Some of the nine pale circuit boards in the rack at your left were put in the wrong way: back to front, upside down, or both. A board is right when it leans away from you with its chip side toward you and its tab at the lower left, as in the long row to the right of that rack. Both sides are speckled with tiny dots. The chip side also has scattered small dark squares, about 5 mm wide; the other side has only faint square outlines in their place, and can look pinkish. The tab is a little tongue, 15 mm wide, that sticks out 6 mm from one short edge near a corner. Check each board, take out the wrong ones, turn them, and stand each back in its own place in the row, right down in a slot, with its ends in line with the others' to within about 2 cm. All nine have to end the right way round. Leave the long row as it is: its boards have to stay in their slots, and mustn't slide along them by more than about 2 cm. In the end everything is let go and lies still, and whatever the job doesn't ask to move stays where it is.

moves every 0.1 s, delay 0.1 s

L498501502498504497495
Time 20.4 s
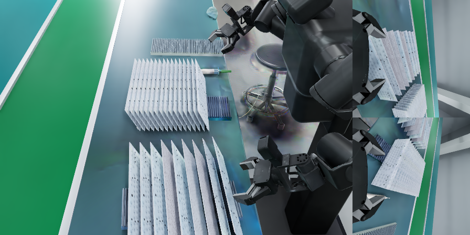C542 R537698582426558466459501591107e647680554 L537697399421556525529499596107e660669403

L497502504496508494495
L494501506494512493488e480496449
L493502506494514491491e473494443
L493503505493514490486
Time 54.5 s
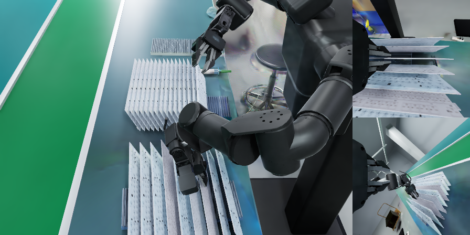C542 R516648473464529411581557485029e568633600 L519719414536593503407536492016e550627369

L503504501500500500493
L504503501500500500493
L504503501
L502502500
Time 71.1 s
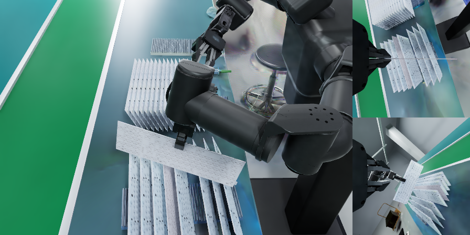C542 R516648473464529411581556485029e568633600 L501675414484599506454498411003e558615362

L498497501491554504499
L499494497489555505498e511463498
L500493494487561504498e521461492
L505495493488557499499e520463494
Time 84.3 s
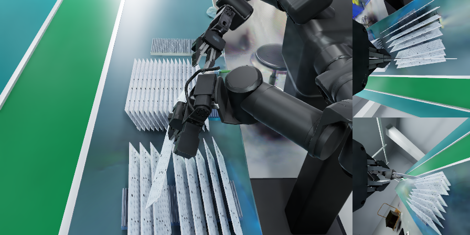C542 R516648473464529411581556485029e568633600 L497664416463586534411456513003e585611350

L513475514509507514498
L514479524505505509498
L513484528502503504498
L512487526
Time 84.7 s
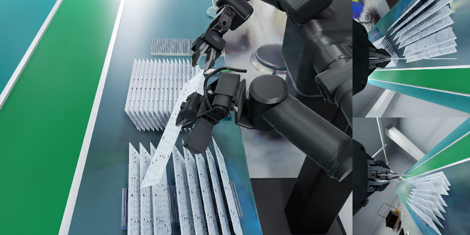C542 R516648473464529411581556485029e568633600 L501657423455578544418445514003e592619347

L506491515
L505493512
L505493513e494493502
L506493514
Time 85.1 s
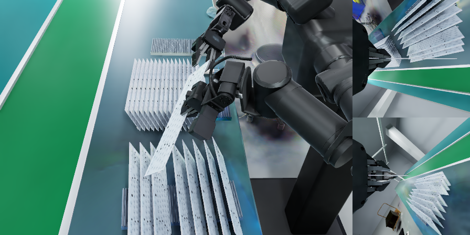C542 R516648473464529411581556485029e568633600 L505654430455578544418444515003e589614348

L504495512
L504496509
L503496507
L502497506
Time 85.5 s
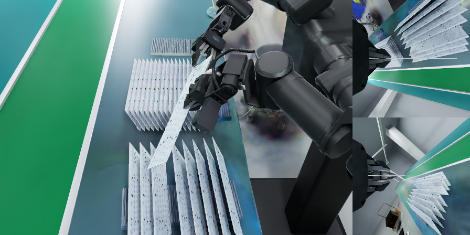C542 R516648473464529411581556485029e568633600 L506653434455578544418444515003e587611349

L501496505
L501496504
L501496504
L502497505
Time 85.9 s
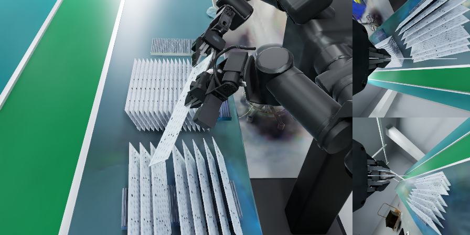C542 R516648473464529411581556485029e568633600 L507652436455578544418445515003e586609350

L501497504
L500497502
L499498500
L499498500
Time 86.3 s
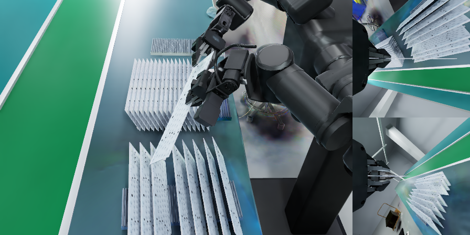C542 R516648473464529411581556485029e568633600 L507652437455578544418444515003e585608350

L499498500
hold
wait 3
R500500500500500500471
R500500500500500500471
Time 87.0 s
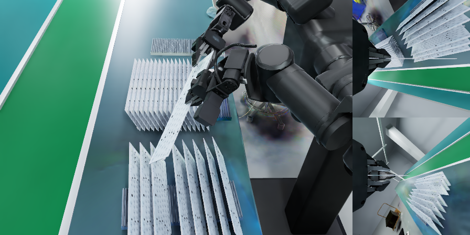C542 R516648473464529411581556485019e568633600 L507652437455578544419444515003e585608350

R500500500500500500481
hold
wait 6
L501499499501500500514
L501498499501500500509
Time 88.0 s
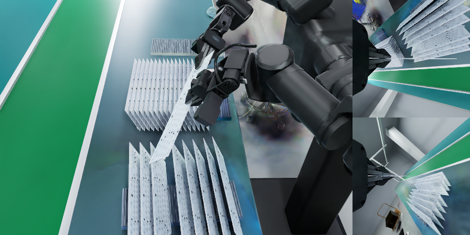C542 R516648473464529411581557485003e568633600 L507652437455578544419444515004e585609350

L503495497500500500515
L505494496499500500509
L506493495500500500506
L506495496
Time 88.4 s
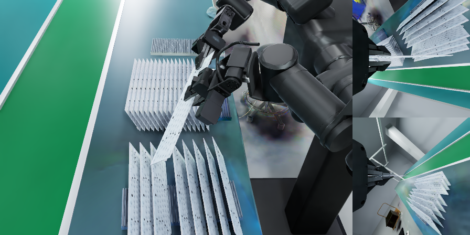C542 R516648473464529411581556486003e568633600 L508649435454577544419443515019e587610349

L505495497500500500505
L506496497500500500505
L505497497
L505497497
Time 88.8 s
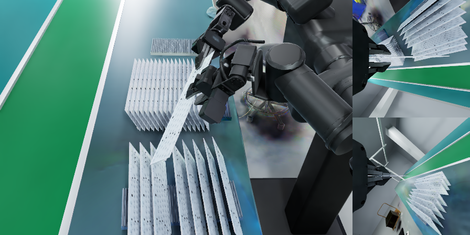C542 R516648473464529411581556486003e568633600 L510646434454577545419443515023e589612349

L504497498
L504498498
L504499498
L504499498
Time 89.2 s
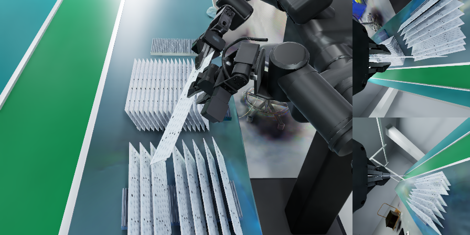C542 R516648473464529411581556486003e568633600 L511645433454577545419443515023e591613348

L504499498
L504499498
L503499498
L503499499
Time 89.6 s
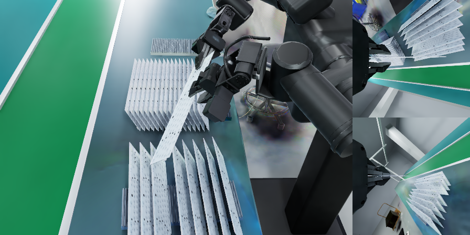C542 R516648473464529411581556486003e568633600 L511643432454577545419443515023e591613348

L503499499
L504499498
L504500498
L504499498
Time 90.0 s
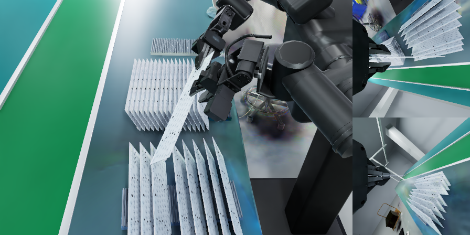C542 R516648473464529411581556486003e568633600 L512642432454577545419443515023e592614348

L504499498
R500500500493506483498 L502500499
R500500500486511467498 L502502500
R497499500482515458498 L502503500
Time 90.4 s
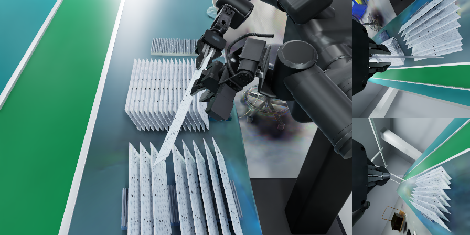C542 R517648473464529411591533474003e568634600 L512641431454577545419443515023e593615348

R497499500480516453498 L502503500
R497499500480516452498 L502503500
R497500501480517451498 L501502500
R498501500479517451498
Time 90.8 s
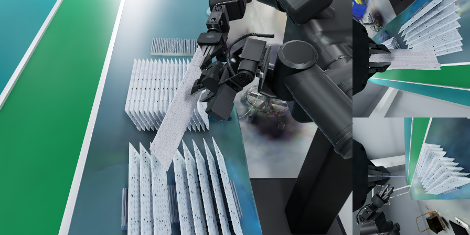C542 R517648473463529412578458454003e568636600 L513641431454577545419443515023e593615348

R499501500479516451498
R499502501480516451498
R499502501480516451498
R501502499479516451498
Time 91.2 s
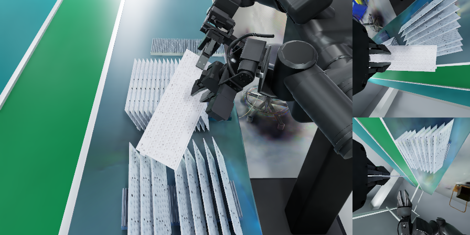C542 R515648473463529412515408463003e571640600 L513642431454577545419443515023e593615348

R502502499479516451498
R503501499479516451498
R503498498479516452498
R503497498481514457498
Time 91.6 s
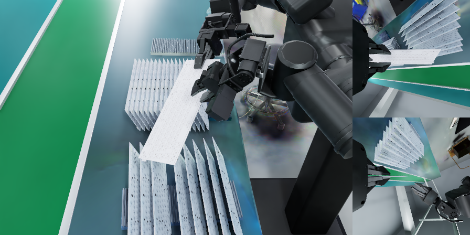C542 R515650473463531413441419497003e572644599 L513642431454577545419443515023e593615348

R502495498482513462498
R501495498489507480498
R500495498497501497498e499498500
R501497498e499495501
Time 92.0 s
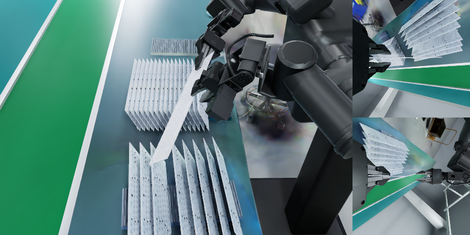C542 R516649473464530412418444514003e572647598 L513642431454577545419443515023e593615348

R499498500
R499498500
R499498499
hold
